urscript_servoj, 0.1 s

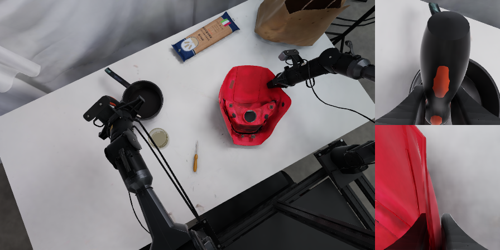R joints -5 105 -54 48 41 -32, 356 -222 71, 25 46 -85, -8 -87 -49, 8. L joints 1 102 -81 -13 30 -4, 497 302 221, 69 -8 -72, 17 -95 26, 19. Camera 233 214 896, 17 -9 -98, -49 -87 0
servoj([-0.0798, 1.8392, -0.9460, 0.8340, 0.7087, -0.5662]) # right
rq_move(236) # right
servoj([0.0106, 1.7853, -1.4063, -0.2282, 0.5239, -0.0690]) # left
rq_move(207) # left

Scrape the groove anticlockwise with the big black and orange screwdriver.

rq_move(255) # right
servoj([0.0710, 1.9465, -1.6636, -0.3369, 0.6920, -0.0748]) # left
rq_move(255) # left
